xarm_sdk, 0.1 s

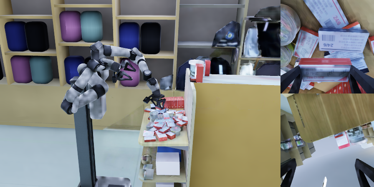R 283 -263 357, 92 2 -40, 12 94 33, 89. L 450 -46 57, 23 3 -97, -59 80 -12, 66. Camera 477 -1755 782, -9 93 -34, 100 10 0
right.set_servo_cartesian([283.2, -262.9, 357.0, 140.5, 58.6, 137.5])
right.set_gripper_position(838)
left.set_servo_cartesian([450.4, -45.5, 56.8, -173.1, 11.5, -142.5])
left.set_gripper_position(622)

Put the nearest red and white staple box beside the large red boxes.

left.set_servo_cartesian([478.0, -28.6, 60.8, -172.0, 10.4, -131.7])
left.set_gripper_position(578)
